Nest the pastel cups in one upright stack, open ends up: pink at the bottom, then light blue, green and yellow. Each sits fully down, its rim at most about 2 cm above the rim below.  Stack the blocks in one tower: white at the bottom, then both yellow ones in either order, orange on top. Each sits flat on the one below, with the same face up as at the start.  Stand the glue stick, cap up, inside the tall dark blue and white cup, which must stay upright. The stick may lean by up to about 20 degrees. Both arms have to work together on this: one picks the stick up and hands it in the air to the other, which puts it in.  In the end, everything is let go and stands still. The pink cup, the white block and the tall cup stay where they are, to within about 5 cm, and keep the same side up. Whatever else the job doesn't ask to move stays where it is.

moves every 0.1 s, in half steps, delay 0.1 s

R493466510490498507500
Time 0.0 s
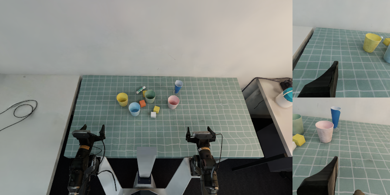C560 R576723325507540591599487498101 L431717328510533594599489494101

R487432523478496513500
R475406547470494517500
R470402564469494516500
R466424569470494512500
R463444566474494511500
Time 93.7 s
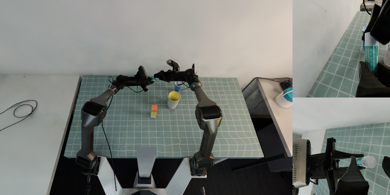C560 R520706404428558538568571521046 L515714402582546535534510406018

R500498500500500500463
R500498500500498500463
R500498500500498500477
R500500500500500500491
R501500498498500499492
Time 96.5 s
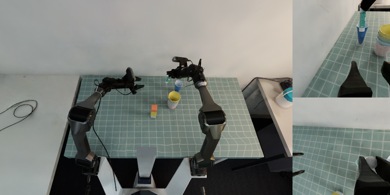C560 R545702404469582549595525518018 L497707393582546535534511407045

R545496496507508475490 L480506488
R537496496508506479490 L484508491
R535496495508506479490 L484508491
R532494496507504481490 L486508492
R526492497508504486490 L488508492
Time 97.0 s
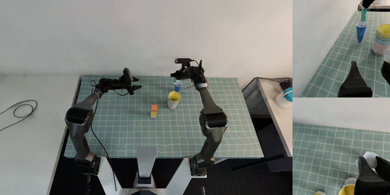C560 R552703403484584552598509515018 L494706392582546535534511407045

R515492498507504491490 L491508495
R513492497506504493490 L491508495
R513494497506502493490 L491508495
R518494497507502491490 L490510493
R519494497507502491490 L490510493
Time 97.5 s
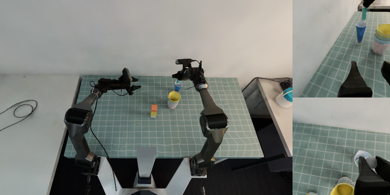C560 R556703402490584553599502514018 L493706391582545535534511407045

R515492498506502493490 L491510495
R508492500 L493510496
R504490499 L495510496
R502492499 L495510496
R502492499 L495510496
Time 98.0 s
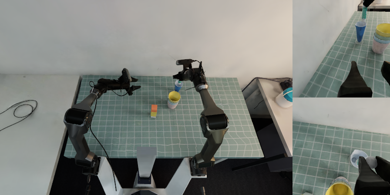C560 R557703402493584554599499514018 L493706391582546535534511406045

R502492501 L495508496
R502492501 L497506497
R500494500
hold
hold
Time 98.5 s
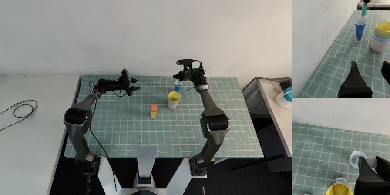C560 R557702402493583555599499514018 L492707391582546534534510406045

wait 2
R499508510498502499490
R499516518
R499538518496502499490
R498560516495500496490
R497574512
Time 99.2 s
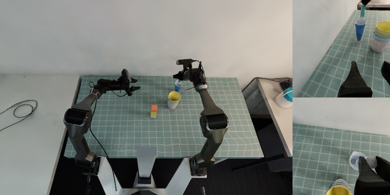C560 R558705404494583555599499512018 L492707391582546534534510406045

R498580506
R499562504
R499552504
R499544504
R499542504
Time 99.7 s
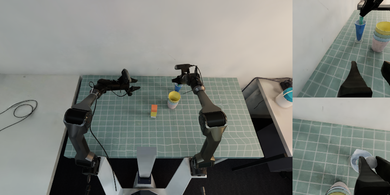C560 R558716404495584555599498513018 L492707391582546534534510406045

R497540503
R498536501
R498528501
R499526502
R499528502
